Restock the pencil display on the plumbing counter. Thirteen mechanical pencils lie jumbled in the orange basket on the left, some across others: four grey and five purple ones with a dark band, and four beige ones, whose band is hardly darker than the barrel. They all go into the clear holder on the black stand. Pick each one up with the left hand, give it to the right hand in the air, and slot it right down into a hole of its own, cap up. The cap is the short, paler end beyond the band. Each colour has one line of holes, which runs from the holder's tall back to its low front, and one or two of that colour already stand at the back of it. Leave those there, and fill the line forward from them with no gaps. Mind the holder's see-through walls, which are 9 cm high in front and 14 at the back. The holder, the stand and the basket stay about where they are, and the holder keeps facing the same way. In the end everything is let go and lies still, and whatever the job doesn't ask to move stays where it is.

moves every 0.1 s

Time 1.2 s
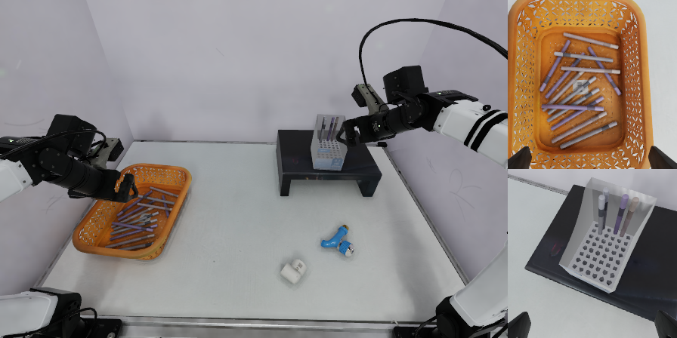C541 R569600402471570565593503538094 L415619362511587548599496485095

R499491501503494497500 L495491493499504506500
R499491502503496499500 L497489498502503503500
R500490503503498500500 L499488500502502502500
R500490503503498500500 L499489501503502502500
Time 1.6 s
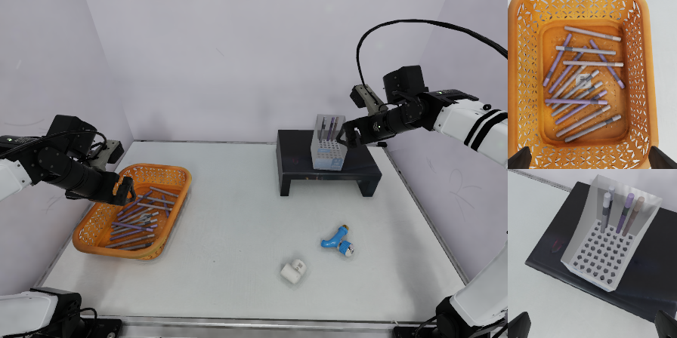C541 R568600402470570565591501541094 L414619361509588546599499483095

R500490503 L499489501503501501500
R500491503 L499493501
R499495502 L500497500
hold
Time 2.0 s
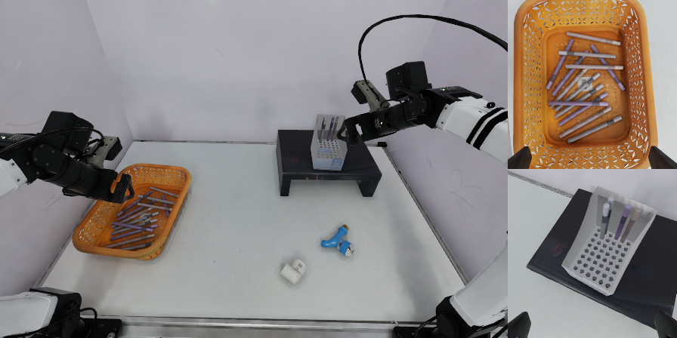C541 R568597402469569566591500542094 L414617361509587548598500483095

hold
hold
hold
hold
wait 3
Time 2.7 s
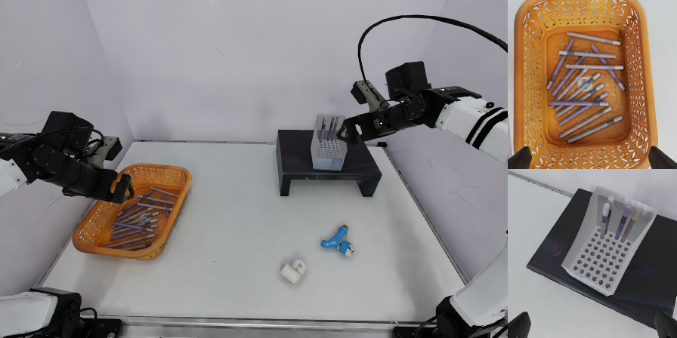C541 R568597402469569566591500542094 L414617361509587548598500483095

L499504500496506502460
L498509500492512505460
L497516499486523508460
L495524496480532510461
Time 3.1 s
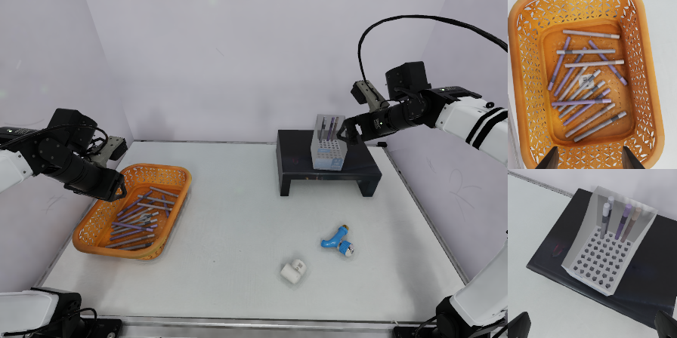C541 R568597402469569566591500542094 L414618362508590542596505471042

L494528493476539509467
L494528489475544507484
L496527486475547501500
L497525483475549497500
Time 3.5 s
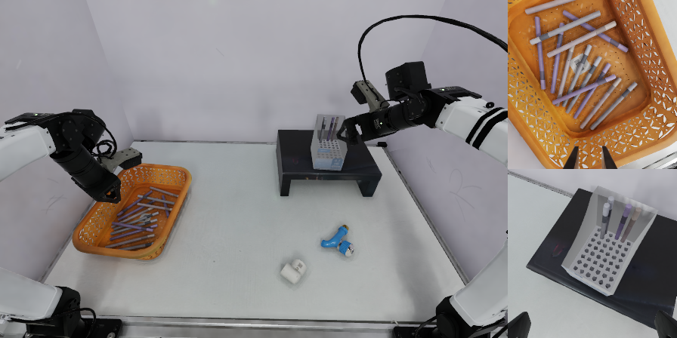C541 R568597402469569566591500542094 L411626363510598517578502438018

L498521482476547491500
L499518482478545488500
L501522481481539485500
L502526481483533485500
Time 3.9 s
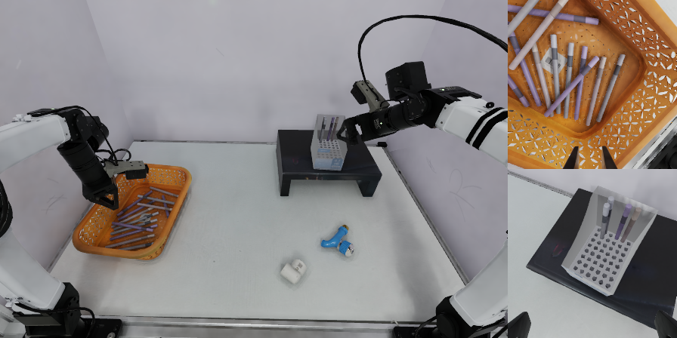C541 R568597402469569566591500542094 L408633362517598493548486413018

L504527481487523487500
L505526484490515489500
L506518485492507491500
L505513486493503493500
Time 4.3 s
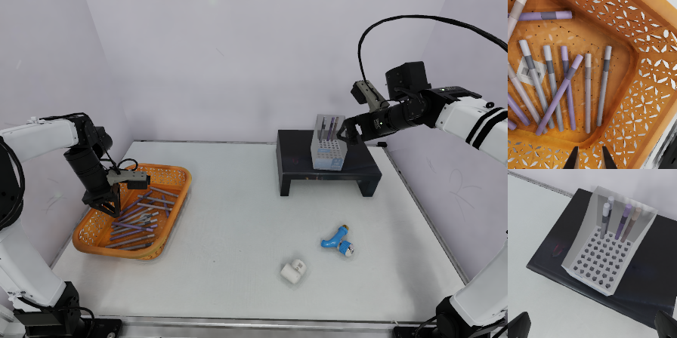C541 R568597402469569566591500542094 L409639361520597484532479408018

L505510488494501494500
L504508487494500494500
L504508487494499494500
L504508486493498495500
